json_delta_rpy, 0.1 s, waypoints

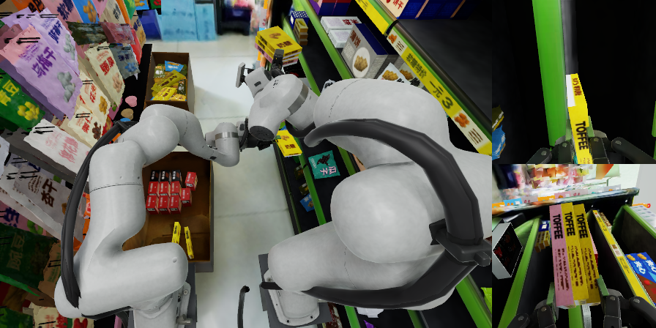R 611 -230 908, 94 -34 0, 0 0 100, 50. L 586 -294 502, 8 -99 -15, 8 -14 99, 18. Camera -103 11 1383, 53 -13 -84, -14 -99 6

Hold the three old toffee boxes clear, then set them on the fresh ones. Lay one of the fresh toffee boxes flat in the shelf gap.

{"right": {"position": {"x": 0.1, "y": 0.0, "z": 0.0}, "grip": 0.12}, "left": {"position": {"x": 19.0, "y": -52.8, "z": 2.6}, "rotation": {"roll": -6.9, "pitch": -4.0, "yaw": 3.0}, "grip": 0.00}}
